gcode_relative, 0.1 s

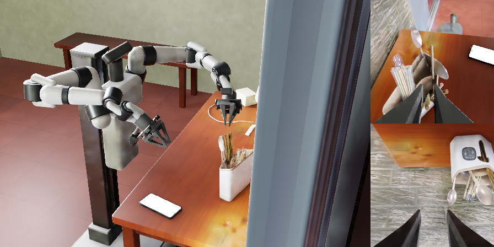R 386 -246 264, 75 9 -66, -10 99 3, 29. L 540 -28 271, 25 -81 -53, -97 -24 -9, 13. Base. Camera 1047 -1506 1133, -37 79 -49, 91 42 0

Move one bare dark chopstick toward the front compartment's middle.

T1 G91 G1 X28.4 Y10.0 Z4.7 A3.0 B1.3 C2.7 S28.9
T2 G91 G1 X-3.0 Y32.4 Z6.3 A0.2 B-0.2 C0.2 S12.7
